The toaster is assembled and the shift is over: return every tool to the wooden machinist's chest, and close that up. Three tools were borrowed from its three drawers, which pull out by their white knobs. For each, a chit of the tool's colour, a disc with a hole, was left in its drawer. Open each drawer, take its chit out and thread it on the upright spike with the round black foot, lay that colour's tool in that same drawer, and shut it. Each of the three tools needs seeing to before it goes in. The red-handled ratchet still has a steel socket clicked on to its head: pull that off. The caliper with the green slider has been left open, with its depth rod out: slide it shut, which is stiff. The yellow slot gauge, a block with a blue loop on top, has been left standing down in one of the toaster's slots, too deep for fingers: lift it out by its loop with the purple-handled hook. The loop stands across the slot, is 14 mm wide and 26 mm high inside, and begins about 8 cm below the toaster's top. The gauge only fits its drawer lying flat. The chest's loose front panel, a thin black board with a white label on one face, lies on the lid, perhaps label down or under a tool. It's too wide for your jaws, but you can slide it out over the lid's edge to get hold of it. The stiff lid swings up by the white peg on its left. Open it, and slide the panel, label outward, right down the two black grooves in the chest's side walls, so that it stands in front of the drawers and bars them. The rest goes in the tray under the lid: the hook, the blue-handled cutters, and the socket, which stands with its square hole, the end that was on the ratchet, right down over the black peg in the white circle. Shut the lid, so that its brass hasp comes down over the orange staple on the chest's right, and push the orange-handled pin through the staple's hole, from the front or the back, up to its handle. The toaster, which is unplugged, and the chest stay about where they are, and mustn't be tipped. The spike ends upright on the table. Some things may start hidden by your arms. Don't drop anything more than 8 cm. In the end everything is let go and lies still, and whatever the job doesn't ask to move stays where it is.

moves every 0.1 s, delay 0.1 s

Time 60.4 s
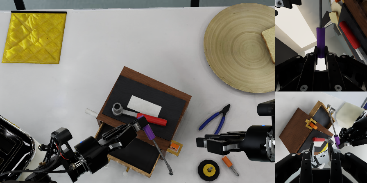C571 R539738299423560522437433460033e617657248 L505738317578514561537411473016e408695256

L466494501510493504490
L468496501509493504490
L468495502508493504490e485501475
L466493501508492505490e484500471
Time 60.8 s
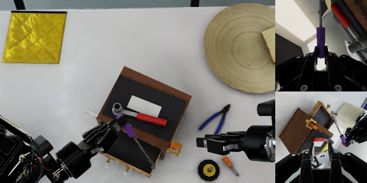C571 R539738299423560522437433460033e617657248 L491732318571507570545419462016e402693249

L462501499506491505490
L463497500506492505490
L463493502506492506490
L462491503506491507490e487491476
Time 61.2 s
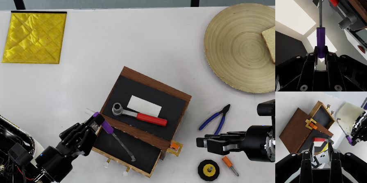C571 R539738299423560522437433460033e617657248 L476730317561506579556427462016e397691240

L476495502504494504490e492498477
L475503497500494505490
L469495500502492507490
L463488503504491507490
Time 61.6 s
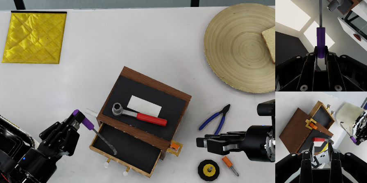C571 R539738299423560522437433460033e617657248 L464727318552506585566434464016e394688233

L477493501503495505490e494493482
L476493501502495506490e494493480
L469498497500493507490
L464492499502492509490
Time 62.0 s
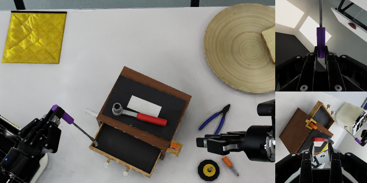C571 R539738299423560522437433460033e617657248 L455723319545505589573440467016e392684228

L477493500502495506490
L477493499501495507490
L471489500502493509490
L466490497502492510490
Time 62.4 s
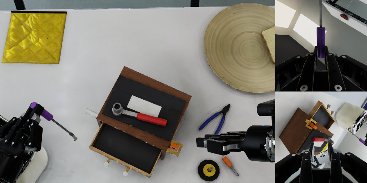C571 R539738299423560522437433460033e617657248 L442716319535506594583451472016e390676222

L465493494501493510490
L465495492501493511490
L468495492501493511490e500487478
L468500489500493510490
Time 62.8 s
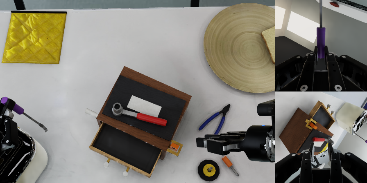C571 R539738299423560522437433460033e617657248 L430709319525504597591464478016e389670215

L467501487500493510490
L469500488500494510490
L469504485500494510490
L467500486502493511490e506498474
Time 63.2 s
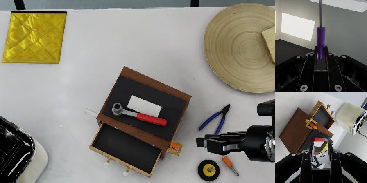C571 R539738299423560522437433460033e617657248 L418703315517501599597479484016e390666207

L468503486500493509490
L470503485500493509490
L473500486502494510490e508504477
L474501487502494508490e509508477
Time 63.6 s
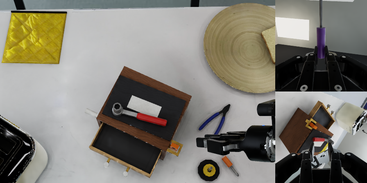C571 R539738299423560522437433460033e617657248 L407700311508499600600495492016e393665199

L479500491501496505490
L486505493501497503490
L490509495501498503490e508520485
L491506497502498503490e510525483
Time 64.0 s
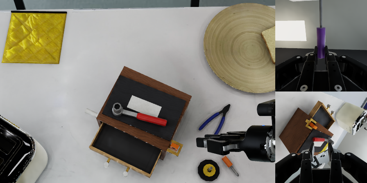C571 R539738299423560522437433460033e617657248 L400702307504498600600503496016e395668193

L490503497502497502490
L493503498
L495503498501499502490e509519490
L496503498e512524487
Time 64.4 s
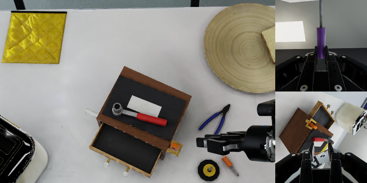C571 R539738299423560522437433460033e617657248 L398704306502497600600508498016e398675189

L493503498502498500490
L495502499
L498501500e506512495
Le506510496
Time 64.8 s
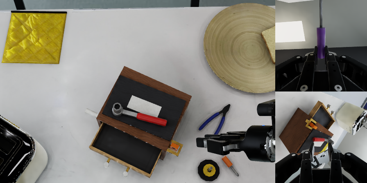C571 R539738299423560522437433460033e617657248 L396705305501496600600508500016e401680186

hold
hold
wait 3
L501506500501497501490
L501513500501495501490
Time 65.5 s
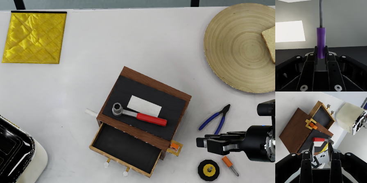C571 R539738299423560522437433460033e617657248 L396706305500496600600509501016e403684185

L501518500502496499490e517532496
L500522501e520537497
L497526501501498498490
L498527501
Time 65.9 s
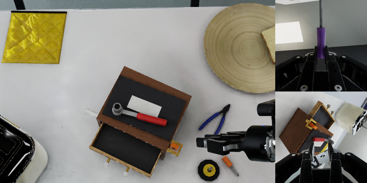C571 R539738299423560522437433460033e617657248 L397715304496495600599510504016e408694184

L498525501e515527506
L499522501e517527505
L499518501
L499514501
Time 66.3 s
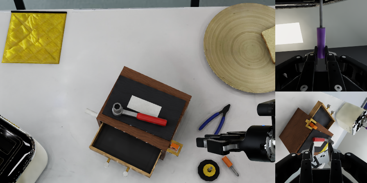C571 R539738299423560522437433460033e617657248 L396726305496495600599509505016e413703187

L500511500
L500510500e509511503
L500509501e509511503
L500506501
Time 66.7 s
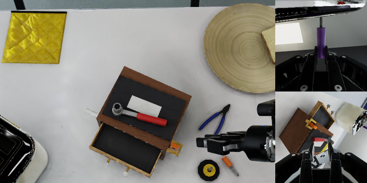C571 R539738299423560522437433460033e617657248 L396730305496495600599509504016e415706188

L500504500
L501506500
L501507500
L501506500
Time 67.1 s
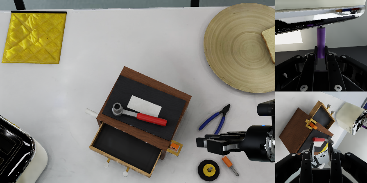C571 R539738299423560522437433460033e617657248 L396733305496495600599509505016e416708190

L500504500
hold
hold
hold
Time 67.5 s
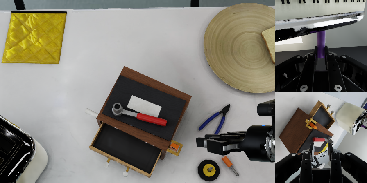C571 R539738299423560522437433460033e617658247 L396734305496495600599509505016e417709190

hold
R505495509508501502500 L504500498
R510491518516502503500 L507500496
R509490520518503503500 L508500494
R504489519517502504500 L508500493
R499488516517501504500 L506494495
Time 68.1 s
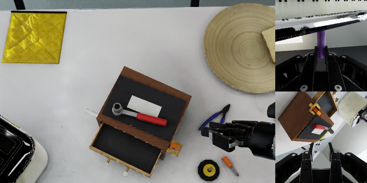C571 R541734308420548537440442445033e618658245 L399733303496494600599509505016e418708188

R497489514517502503500 L502489497
R494488510517502503500 L500482498
R493488508517502503500 L499478498e500492490
R492487504517503503500 L500471498e499488488
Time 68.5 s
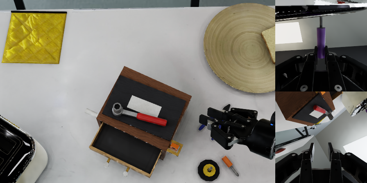C571 R539729314420534549440454434033e619660245 L400728303495494600599509505016e418706185

R490487501516502503500 L502467498
R493493499509501502500 L501478499
R495493498509502502500 L502479499
R493486498515503502500 L500470499
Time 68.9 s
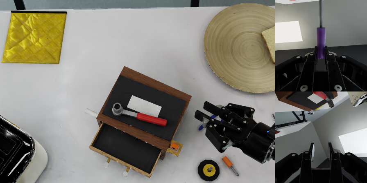C571 R536722316421518558439468427033e619662245 L399716303495495600600508505016e417701181

R494492496509501502500 L501477499
R494492495509502502500e503509498 L502479499
R494485496515504503500e503513499 L500469499
R494482492515504504500 L503463499
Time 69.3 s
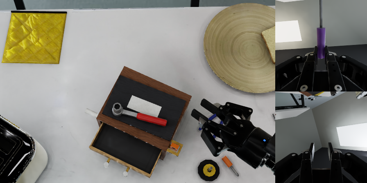C571 R534716316422505563438480424033e620665245 L399705302495494600600508506016e415696179

R494482490515504503500 L504464499
R498482489515506504500 L510465502500502500490
R501485488514508504500 L516466506501504499490
R502495492507505503500 L525477510502506498490
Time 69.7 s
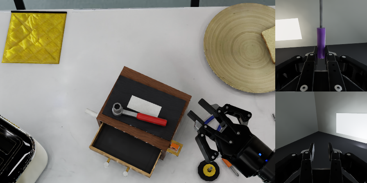C571 R531704313427482566433500426033e622675239 L402688304497493600600507504016e412689177

R502504497499502503500 L532488513503508499490
R501503500 L529490513503507499490
L529489513503506498490
Re501508491 L533491514503507498490
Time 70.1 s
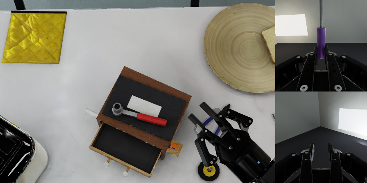C571 R531705312428481567432498427033e623679236 L412685308505491599600504495016e409690180

Re501510490 L529491512504507499490
R501504499 L529491512503507499490
L532493513502508498490
L530492511503507499490
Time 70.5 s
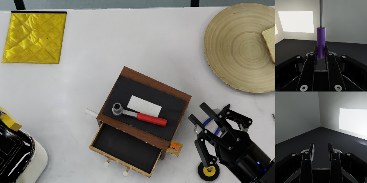C571 R531705312429481567432498427033e623681235 L424684314515488598599501485016e406694187

L529493510503506499490
Re500508490 L533495511501507499490
Re500509489 L529494510502507499490e493506521
R502502500 L530493509502507499490
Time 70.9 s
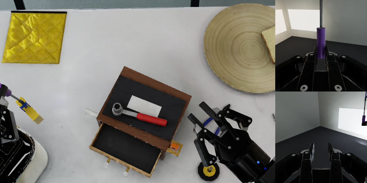C571 R531705312429480567432498427033e623683233 L439683319525486596597499474016e403698195

L532496509501506499490
L529494508501506499490
Re500508490 L529492507501506499490
Re499510489 L533495507501506499490
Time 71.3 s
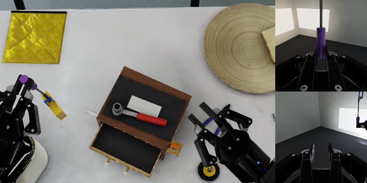C571 R531704312428480567432499426033e623684232 L451684322533487593594497466016e402702204

R501502500 L529494506502506499490
L529493506501505499490
L533496506499505499490
L530492504501505498490
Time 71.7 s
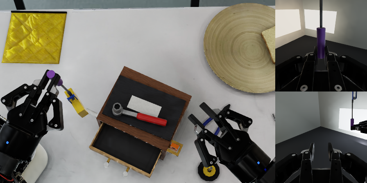C571 R531705312429480567432498427033e623686230 L465685325541489590591496458016e404706212

Re499510490 L530492503501505499490
Re498511489 L533496504499505499490e504506526
L529494503500505499490e503504524
L529492502500505500490
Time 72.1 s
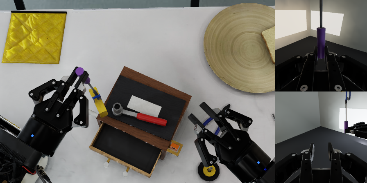C571 R531705312429481567432498427033e623688228 L476685326547489588588494452016e406710220

L533497501498505500490
Re498509491 L530494500499504499490
Re498511489 L530495498499504499490
L534498496499504500490
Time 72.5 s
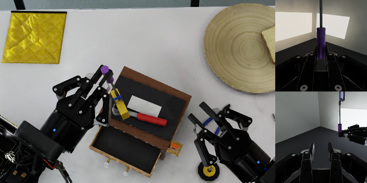C571 R531705312428480567432498427033e622689227 L489685327553493585584492447016e410713229

L530497497499504500490e509502522
L530497496498504500490e509500523
L531499496498503502490
Re497510491 L529498495498503501490
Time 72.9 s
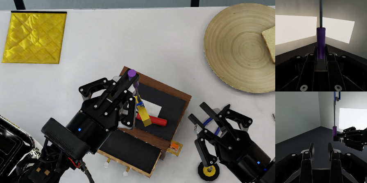C571 R531705312429480567432498427033e622691226 L502687326557497582581491443016e414715237

Re497510490 L530497494498504500490
L531501493497504501490
L528500494498503501490
L517497497
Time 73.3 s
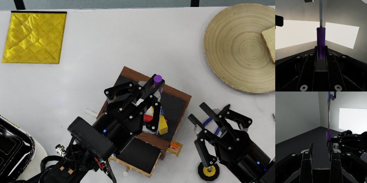C571 R531705312429481567432497427033e621693224 L516688323562503578578491438016e422717244

L513498497499501500490
Re497508492 L514501496498501500490
Re497509492 L514500496498502500490
L511500497e506499508
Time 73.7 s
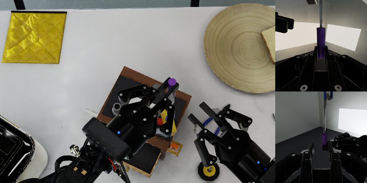C571 R531705312429480567432498427033e621694223 L522689322564505577577489437016e427718247

L509500498
L507499499500500501490
L506499499
L507499498499501500490
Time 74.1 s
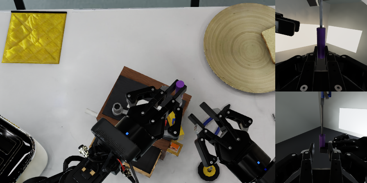C571 R531705312429480567432498427033e621695222 L525689321564506577577490437016e429718249

Re497507494 L506500499
Re497507494 L505500499
L503500500
hold
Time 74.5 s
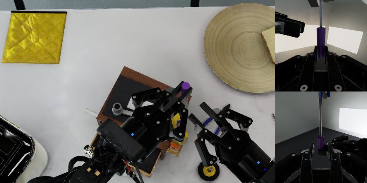C571 R531705312429480567432498427033e620697221 L527690320565507576576489436016e431719250

hold
hold
hold
hold
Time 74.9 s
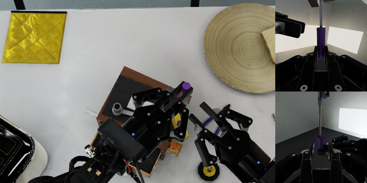C571 R531705312429480567432498427033e620697221 L527690321565507576576489436016e431719250

hold
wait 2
R495499505
R491498510
R491495511501500502500
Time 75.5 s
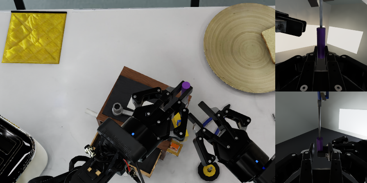C571 R530705313428481567432498427033e619698221 L527689321565507576576489436016e431719250

R493496509
R494497507
R496497505
R496498505
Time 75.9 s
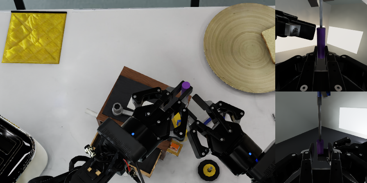C571 R527704316429480567432497427033e618703225 L527689321564507576576489436016e431719250

R495499505
R495498506
R496498505
R498498503
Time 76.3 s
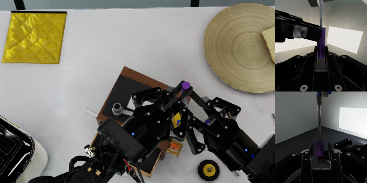C571 R525704318429480567432497427033e617705227 L527689321564507576576489436016e431719250

hold
hold
hold
R499500501500500500467
